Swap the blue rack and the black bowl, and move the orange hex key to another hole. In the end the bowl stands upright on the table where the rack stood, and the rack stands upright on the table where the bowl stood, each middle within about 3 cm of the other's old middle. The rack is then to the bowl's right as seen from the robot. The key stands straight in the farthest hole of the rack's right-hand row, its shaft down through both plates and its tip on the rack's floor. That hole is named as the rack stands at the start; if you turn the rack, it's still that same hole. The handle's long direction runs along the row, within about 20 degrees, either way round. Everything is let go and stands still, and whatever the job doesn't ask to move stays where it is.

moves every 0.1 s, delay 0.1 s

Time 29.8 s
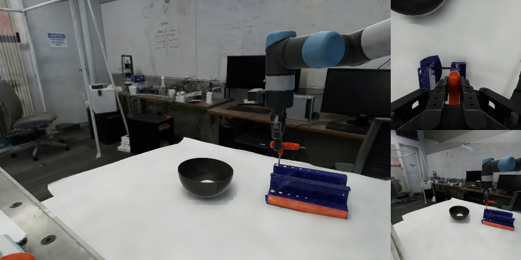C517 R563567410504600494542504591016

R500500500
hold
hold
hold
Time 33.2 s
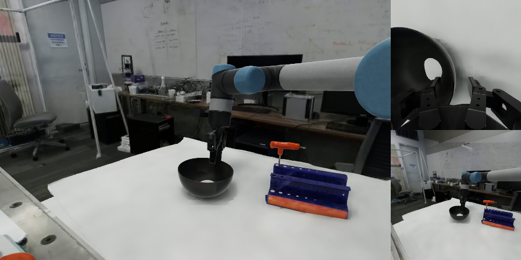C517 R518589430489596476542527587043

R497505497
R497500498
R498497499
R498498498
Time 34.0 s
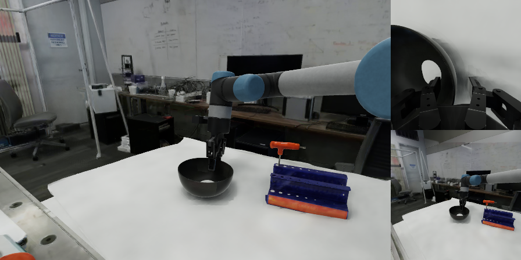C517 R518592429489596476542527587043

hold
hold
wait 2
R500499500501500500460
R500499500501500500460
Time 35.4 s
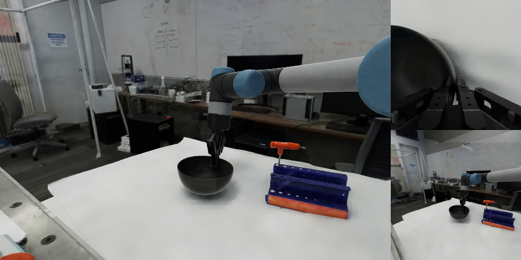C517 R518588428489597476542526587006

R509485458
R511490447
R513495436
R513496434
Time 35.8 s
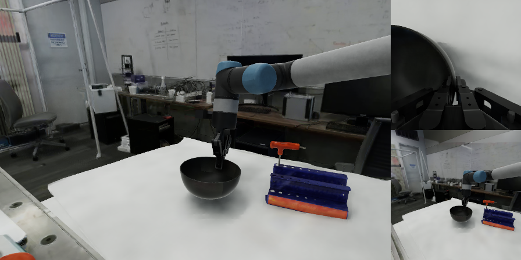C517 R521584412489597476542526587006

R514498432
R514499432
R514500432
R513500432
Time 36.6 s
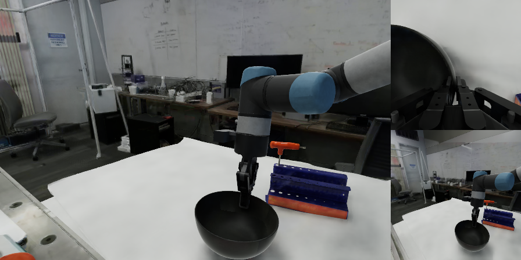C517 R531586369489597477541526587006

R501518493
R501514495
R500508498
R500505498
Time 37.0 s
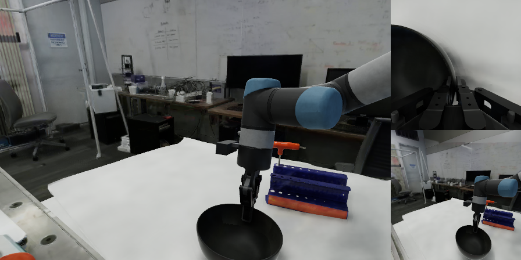C517 R532592364489597477541526587006

R501504498
R501504498
R501504498
R501504498
R501504498
R501504498
R501504498499500499540
R501504498499500499540
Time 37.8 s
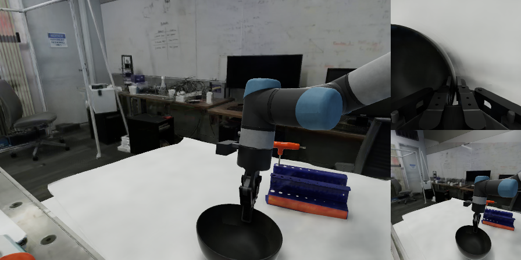C517 R532592364488597477541525587006

R501504498499500499540
R501503499500500500533
R501492501500500500521
R502482503500500500509
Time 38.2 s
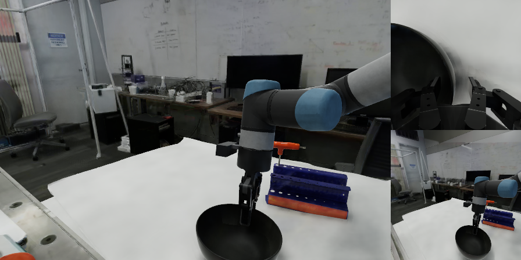C517 R532592364489597477541526587047

R504463505
R506451507
R513443499
R520444491
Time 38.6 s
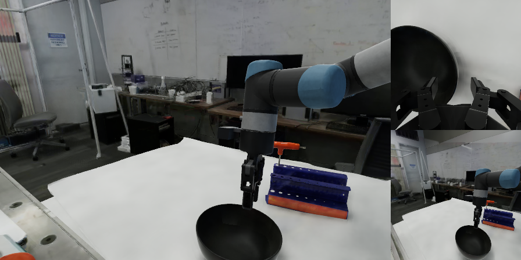C517 R533580364489597476541526587051

R531450476
R538456467
R541466460
R539472461
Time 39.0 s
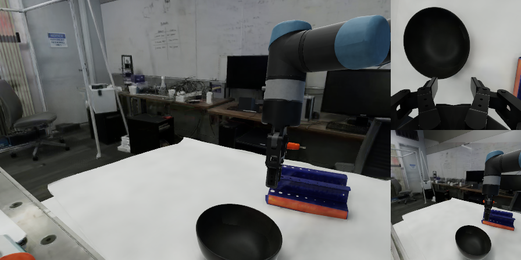C517 R544563355489597476541526587051

R531481468
R524484476
R513491488
R507495496
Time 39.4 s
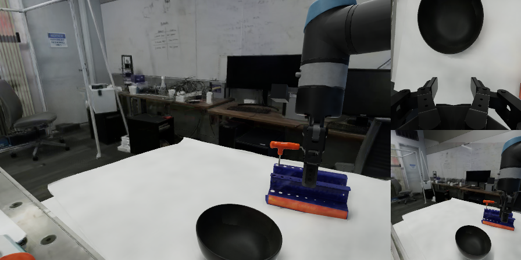C517 R555556344489597476541526587051

R502499501
R502499501
hold
hold
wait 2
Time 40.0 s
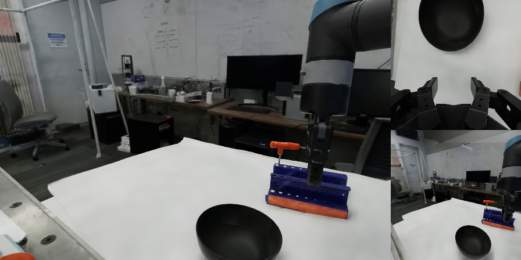C517 R556556343489597477541526587051

hold
hold
hold
hold
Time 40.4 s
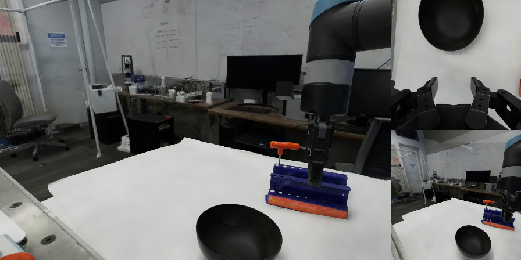C517 R556556343489597477541526587051

hold
hold
hold
hold
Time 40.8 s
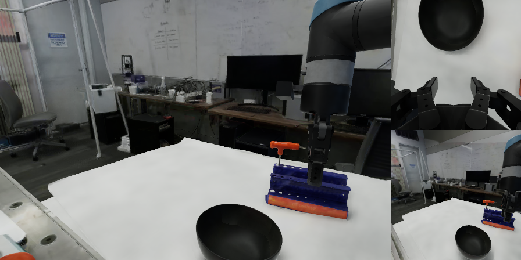C517 R556556343489597477541526587051

hold
hold
hold
hold
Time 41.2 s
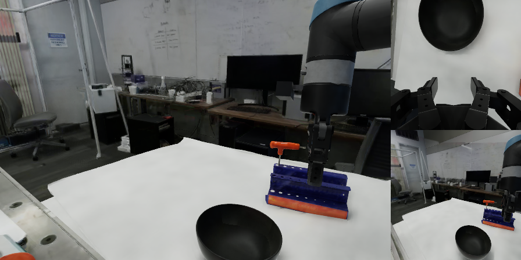C517 R556556343489597477541526587051

done
